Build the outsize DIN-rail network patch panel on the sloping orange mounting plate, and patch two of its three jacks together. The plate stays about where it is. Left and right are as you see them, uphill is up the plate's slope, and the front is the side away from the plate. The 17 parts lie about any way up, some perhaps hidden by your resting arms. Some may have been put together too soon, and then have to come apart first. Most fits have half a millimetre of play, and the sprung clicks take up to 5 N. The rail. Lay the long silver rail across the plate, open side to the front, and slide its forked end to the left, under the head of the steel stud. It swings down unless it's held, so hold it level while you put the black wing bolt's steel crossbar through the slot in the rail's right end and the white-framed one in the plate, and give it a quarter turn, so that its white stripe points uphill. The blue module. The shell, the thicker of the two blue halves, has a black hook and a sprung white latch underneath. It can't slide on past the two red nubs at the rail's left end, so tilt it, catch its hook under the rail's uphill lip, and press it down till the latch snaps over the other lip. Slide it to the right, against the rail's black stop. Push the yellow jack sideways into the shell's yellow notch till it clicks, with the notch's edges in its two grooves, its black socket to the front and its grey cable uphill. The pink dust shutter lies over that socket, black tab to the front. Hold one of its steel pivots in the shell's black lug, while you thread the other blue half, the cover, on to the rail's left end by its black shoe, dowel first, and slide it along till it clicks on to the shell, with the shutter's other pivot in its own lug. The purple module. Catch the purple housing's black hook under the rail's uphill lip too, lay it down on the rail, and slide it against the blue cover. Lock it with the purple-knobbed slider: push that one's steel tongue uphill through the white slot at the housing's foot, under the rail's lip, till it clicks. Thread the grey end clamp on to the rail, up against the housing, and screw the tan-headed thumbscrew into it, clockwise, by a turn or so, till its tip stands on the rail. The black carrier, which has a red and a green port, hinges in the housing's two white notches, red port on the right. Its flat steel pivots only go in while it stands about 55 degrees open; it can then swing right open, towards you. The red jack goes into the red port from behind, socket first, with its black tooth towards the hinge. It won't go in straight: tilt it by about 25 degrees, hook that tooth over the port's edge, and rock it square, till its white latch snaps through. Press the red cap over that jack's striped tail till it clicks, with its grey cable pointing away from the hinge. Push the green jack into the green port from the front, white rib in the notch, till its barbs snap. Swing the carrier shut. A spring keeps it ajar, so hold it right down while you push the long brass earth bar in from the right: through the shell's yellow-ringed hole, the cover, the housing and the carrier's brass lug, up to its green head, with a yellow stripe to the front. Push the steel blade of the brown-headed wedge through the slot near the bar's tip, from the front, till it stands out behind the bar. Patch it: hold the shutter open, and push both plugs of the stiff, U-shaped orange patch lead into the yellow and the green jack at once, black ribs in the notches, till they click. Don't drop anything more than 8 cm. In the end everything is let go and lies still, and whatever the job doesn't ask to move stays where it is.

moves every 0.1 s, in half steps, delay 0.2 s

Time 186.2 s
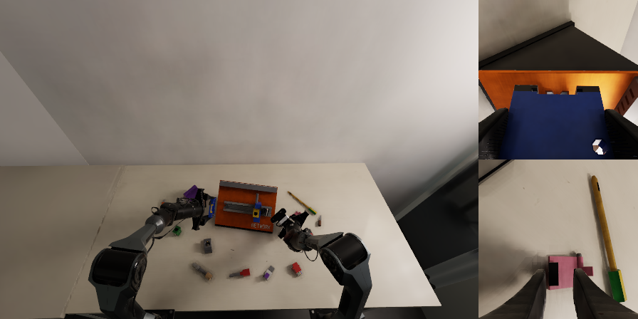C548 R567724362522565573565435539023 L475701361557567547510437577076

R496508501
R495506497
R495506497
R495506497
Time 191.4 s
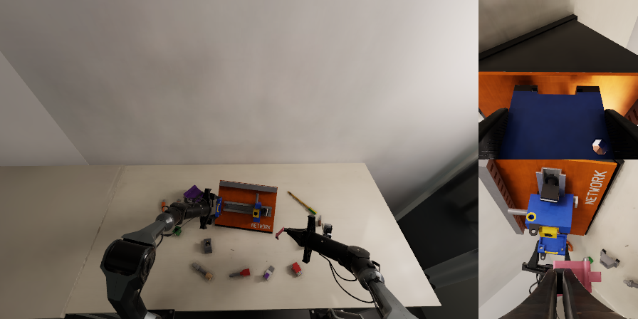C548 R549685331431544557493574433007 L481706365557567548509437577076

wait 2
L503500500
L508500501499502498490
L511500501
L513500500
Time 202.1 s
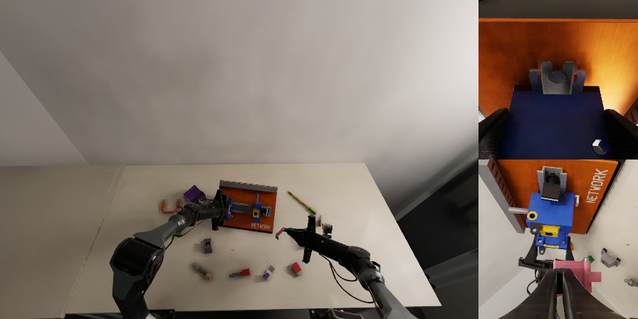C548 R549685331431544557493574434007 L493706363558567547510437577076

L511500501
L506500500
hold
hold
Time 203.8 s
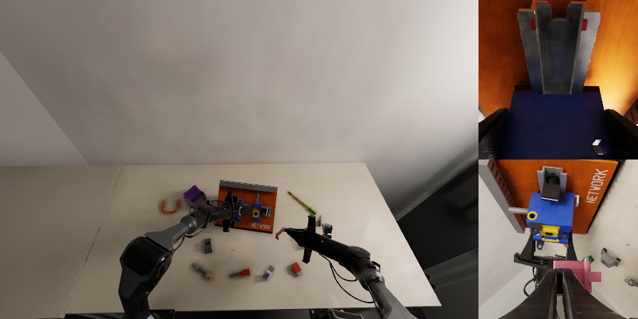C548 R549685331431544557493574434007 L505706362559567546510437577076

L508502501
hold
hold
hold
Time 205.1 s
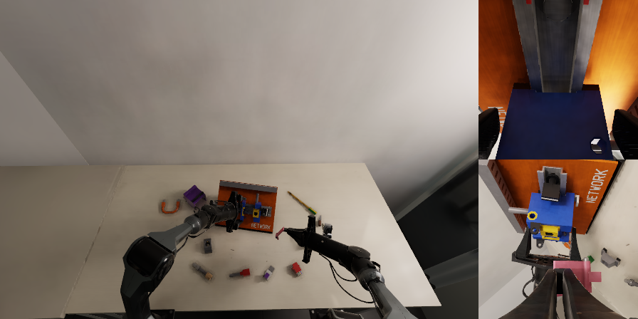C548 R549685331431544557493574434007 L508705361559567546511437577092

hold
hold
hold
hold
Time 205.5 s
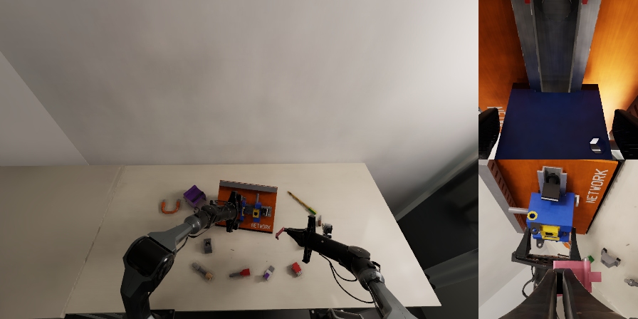C548 R549685331431544557493574434007 L508705361559567546511437577092

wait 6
R492484507508496491494 L492492494
R486468515515492484494 L484484487
R480460525533482461494 L469466476
R476460531545476445494 L455448472501498502500
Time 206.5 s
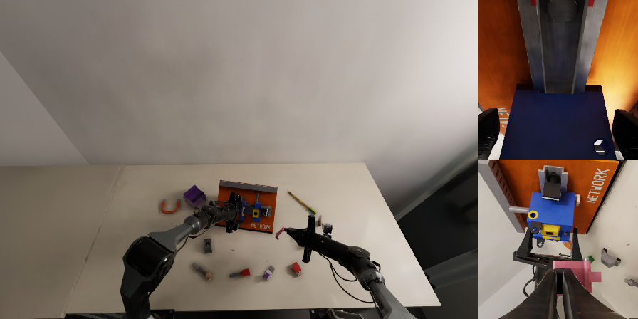C548 R548684331431544557494576435007 L508706360558567546511438577092

R476484531555468429494 L434456494513498515500
R479504528557462422494 L420470514523500527500
R479514528560458419494 L406490547531496539500
R479516531562458418494 L394500573536490545500
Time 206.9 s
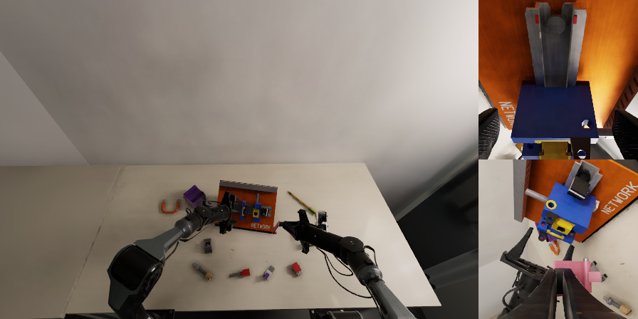C548 R544679334433548557520585451007 L501701358556568548511437577092

R476512534564456421494 L363488602548476553500
R475504535567456421494 L336474622558464558500
R466490537571456426494 L340464614560470567500
R456482538573456429494 L358456598557484572500
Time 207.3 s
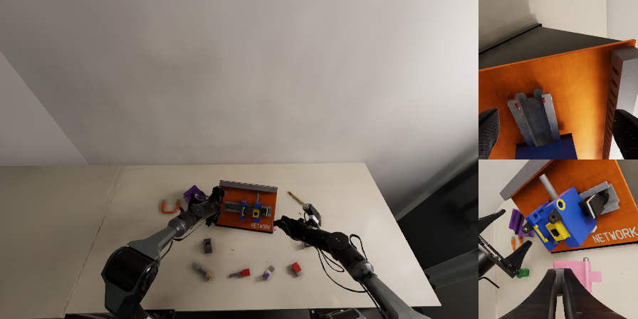C548 R538682336441556558567575495007 L482699370534567566524426563092

R438472529575452433494 L409446575553510581500
R425464523576450438494 L446438563551528588500
R428444530584462435494 L489432552551544590500
R439428542594474435494 L515430542550552589500
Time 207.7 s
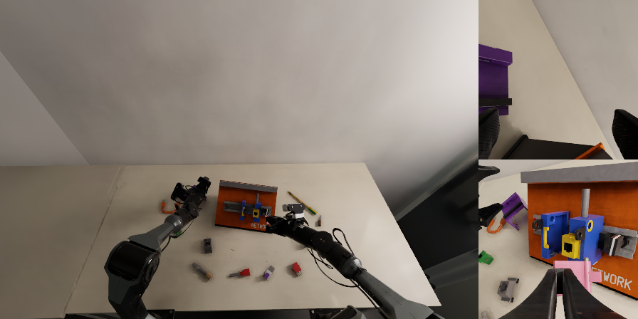C548 R531681339444555562582545534007 L461695383507554584545423546092

R430430526593474439494 L537436531549558587505
R416440504584466438494 L551442522549560585505
R431484496573468429494 L566450509549564582500
R454524502567476421494 L577458497549566582500
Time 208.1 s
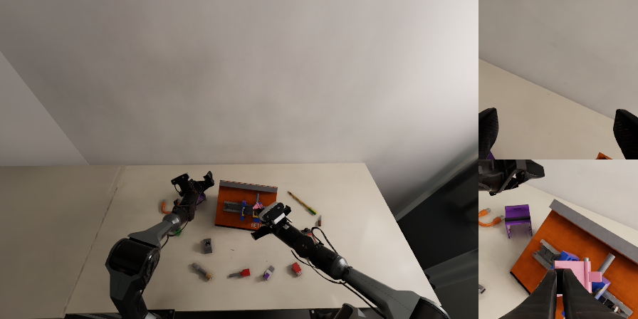C548 R517672342445541573576487564007 L462685391512532594588453505095

R486564512562484415494 L587472481548570577500
R507590515558488411494 L592484469547572576500
R515596511555486411494 L593502452546576572500
R516588510553484415494 L590516439543580569500
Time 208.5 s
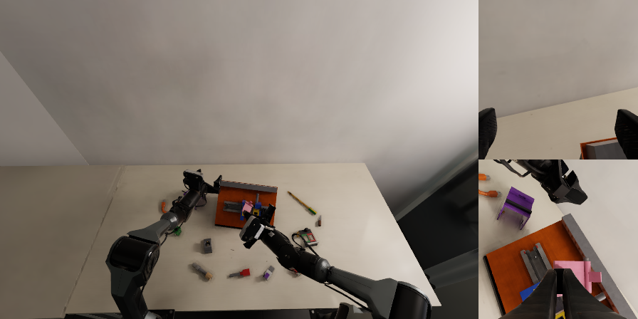C548 R510675341447537576552443564007 L472679391533520592594492468096

R519566516542486438494 L583534421539584567500
R521550524531490460494 L575548409535586565500
R520528523521494482494 L560564395532588562500
R520514520513498494494 L545576387528588560500
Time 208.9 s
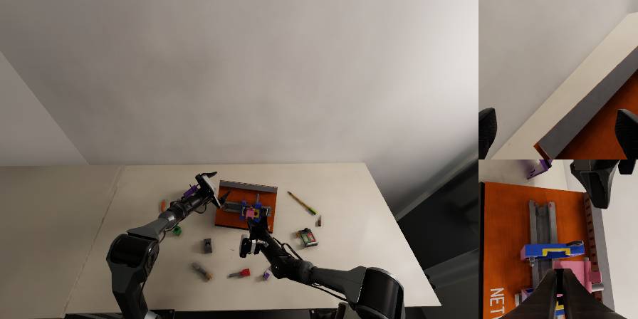C548 R514693342458540582509413548007 L488683380567521571560541432096

R512502514508500501494 L536576401522576550500
R503496510507500502494 L532572417515564539500
R501496507507500502494 L528550455507540523500
R501494507 L527532482503522510500
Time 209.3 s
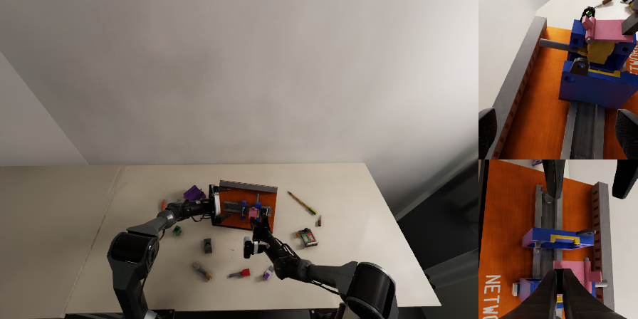C548 R517696344459539582503410544007 L496694363584537540509563423096

R501494507 L521512497501510504500
R500494506 L514502501
R500496506 L507498502
R500496503 L504500502
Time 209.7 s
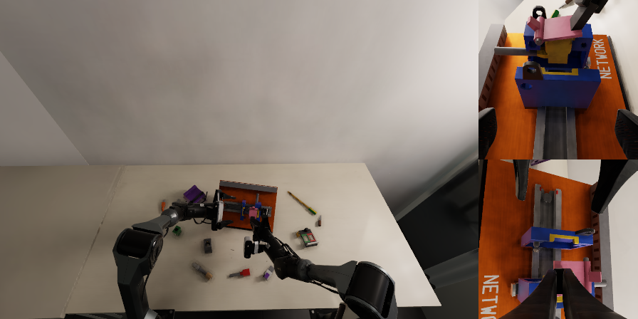C548 R517696345458537583503410542007 L499699359586542530494565424096

L504500502
L504500502
hold
hold
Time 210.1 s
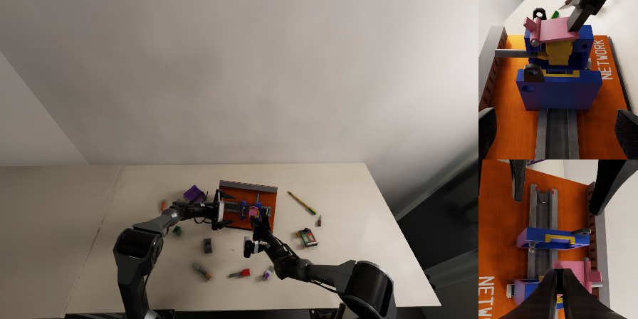C548 R517696345458536584504409541007 L499699359586542530494566425096

hold
hold
hold
R503502500497500500494
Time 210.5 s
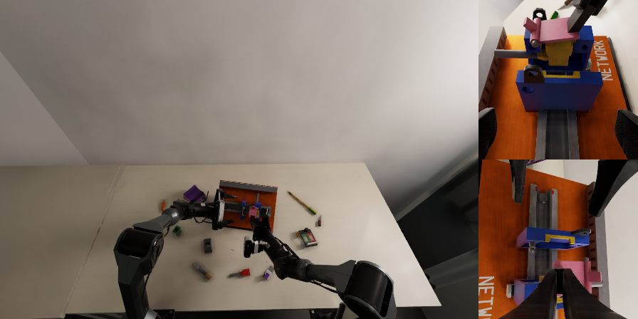C548 R517696345458536584504409541007 L499699359586543529493565424096

R507502499
R509502498
R507502496
R505500496
R503498497
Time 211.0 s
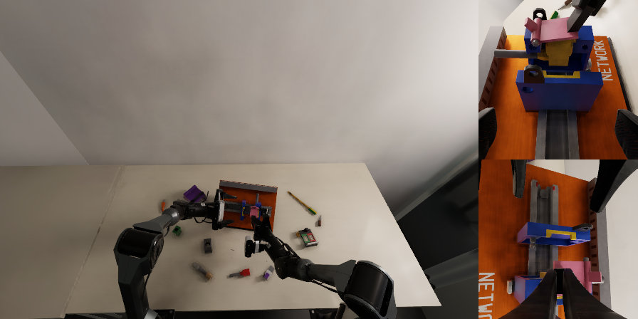C548 R518696346459536584503409541007 L499699359586543529493565424096

R505498496
R506498498
R506498498
R506500498
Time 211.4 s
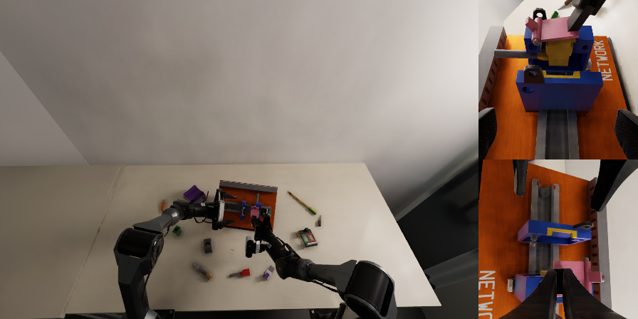C548 R519696346459536584503409541007 L499699359586543529493565424096

R503500497
R503498497
R506498498
R507498496
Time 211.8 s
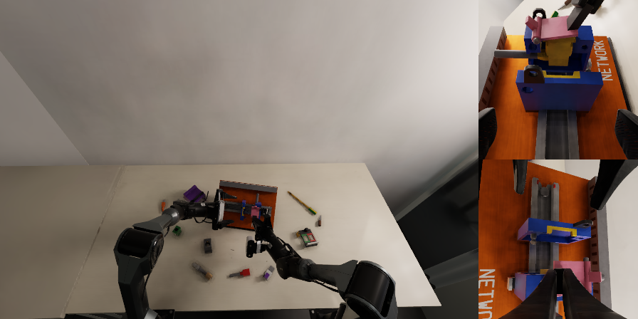C548 R519696346459536583503409541007 L499699359586543529493565424096

R505500496
R503500497
hold
hold
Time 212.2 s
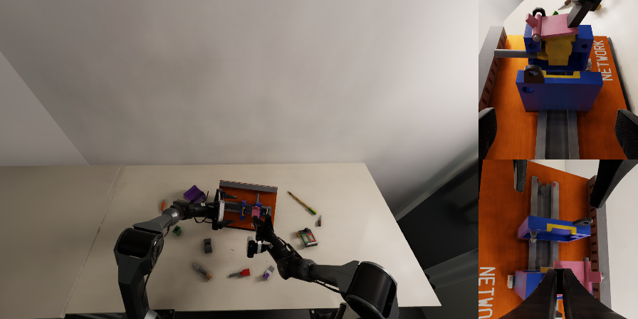C548 R520696345459536583503409541007 L499699359586543529493565424096

hold
hold
hold
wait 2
R503500500498500501494
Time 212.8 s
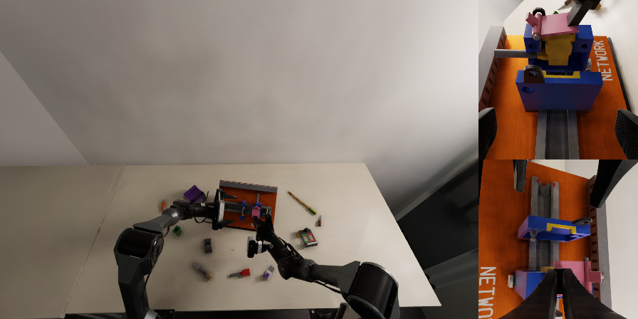C548 R520696345458537583503409542007 L499699359586543529493565424096

R504498499498498504494
R504500499
hold
hold
hold
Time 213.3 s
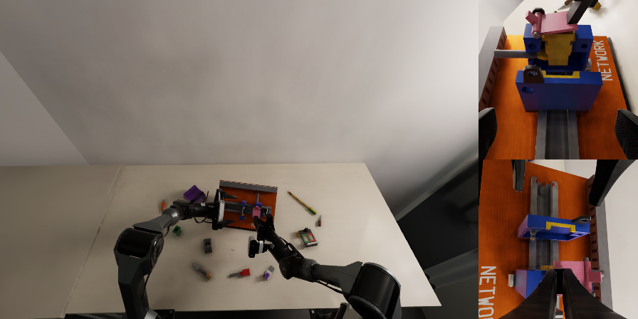C548 R521696345457537583505410542007 L499699359586543529493565424096

hold
L508506501502500499500
L517510501504500499500
L526514506
L528512511
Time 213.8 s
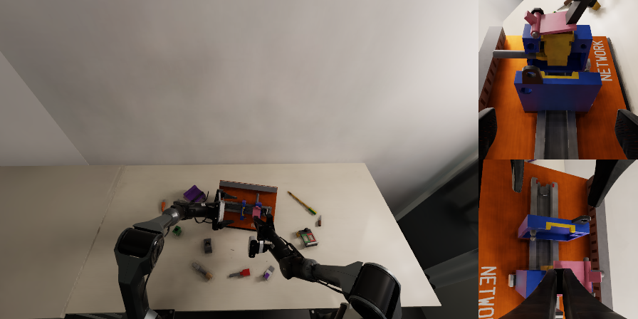C548 R521696345457537583505410543007 L500700359586543529493565424096

L525512513
L516508513
L513506512
L510506512
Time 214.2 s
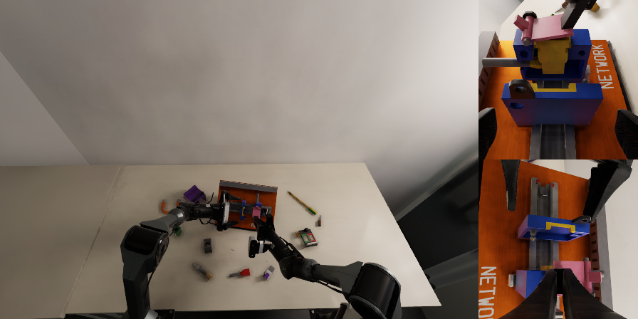C548 R521696345457537583505410542007 L504702359586542528492566425096

L513506512
L513506512
L513506512
L509504511
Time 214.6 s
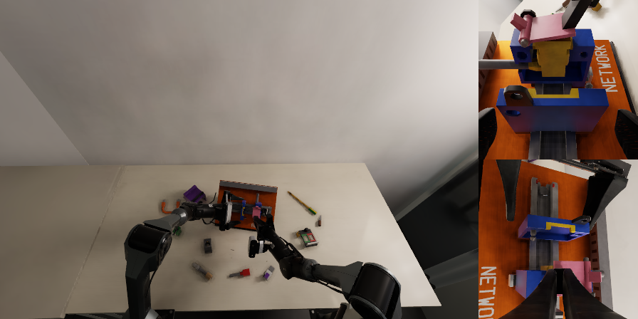C548 R521696345457537583505410542007 L507703360586542528492566425096

L505502509
L501502507
L499500508
L498500507
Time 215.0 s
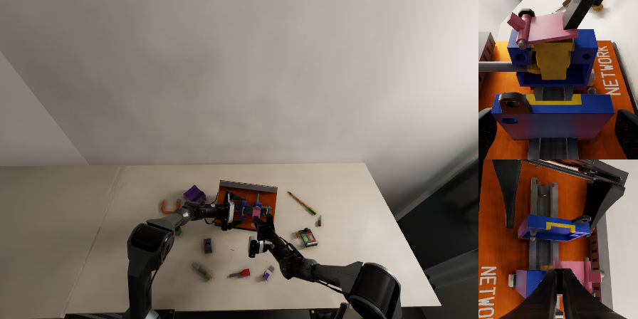C548 R521696345457537583505410542007 L509704361586542528492566425096

L500500506
hold
hold
hold
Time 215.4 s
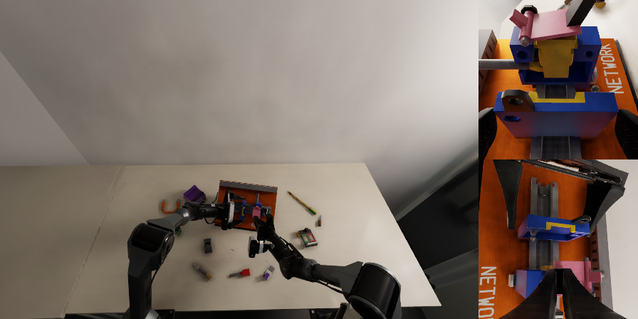C548 R521696345457537583505410542007 L509704361586542529493566425096

hold
L500500500500500500460
L500500500500500500460
L500500500500500500460
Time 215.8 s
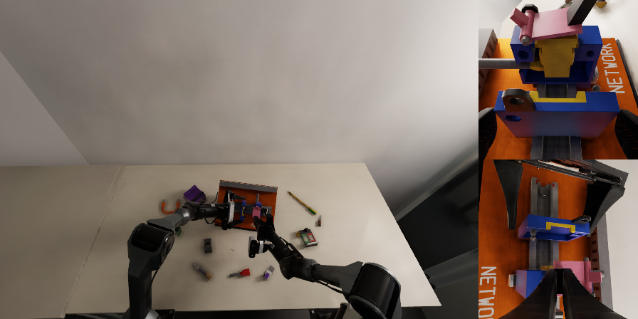C548 R521696345457537583505410542007 L509704362586542530493566426089

L499500498500500500460
L499500498500500500460
L499500498500500500460
hold
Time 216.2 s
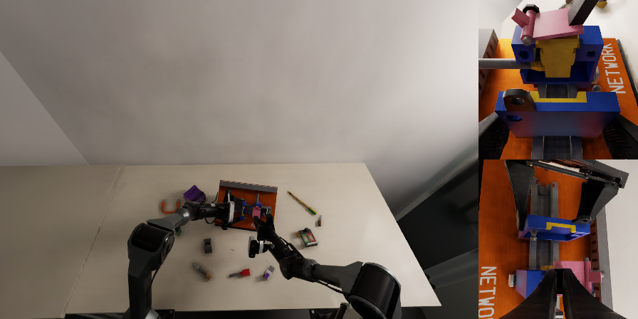C548 R521696345457537583505410542007 L509704362586542530494567426076

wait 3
L509500498
L517498496
L525498495498498501490
L529496494
L532496494
L529496494497500503490
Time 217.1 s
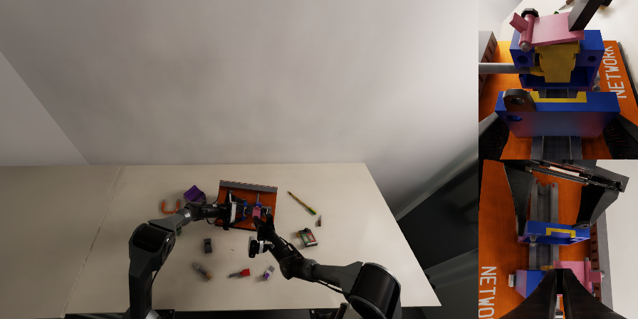C548 R521696345457536583505410542007 L511704361586542530494566425076

L525496495
L519496494
L515498495
L513498497
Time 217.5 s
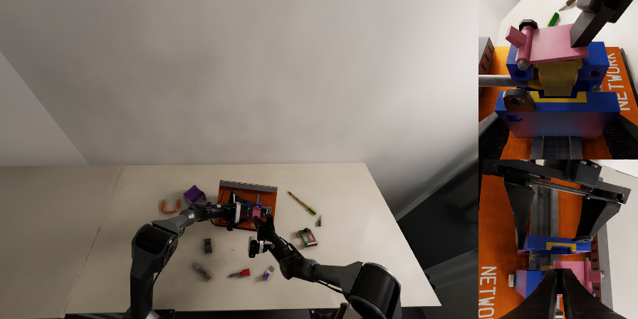C548 R521696345457536583505410542007 L514704361585543531494566425076

L515498495
L513496497
L512496495
L512496495
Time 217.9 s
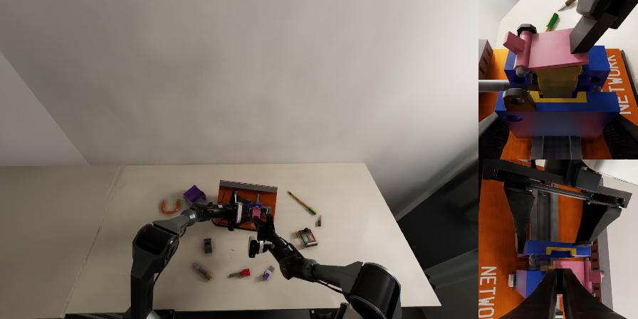C548 R521696345457536583505410542007 L515704361585544531493566425076

L512496495
L512496495
L510494494
L510494494
